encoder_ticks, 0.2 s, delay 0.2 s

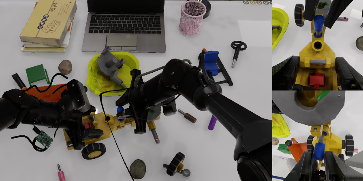R joints 23 110 -83 42 46 88, 369 -5 109, 11 61 -79, -98 -6 -18, 17. L joints -16 107 -62 -61 44 98, 346 69 84, 23 -66 -72, -95 -32 -1, 54. Camera 6 -37 726, 56 -1 -83, -1 -100 0
2310,3302,1103,2521,2573,3044,17,1862,3269,1344,1354,2549,3168,54

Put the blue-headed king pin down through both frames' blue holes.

2314,3304,1112,2523,2557,3038,0,1862,3269,1344,1354,2549,3168,47
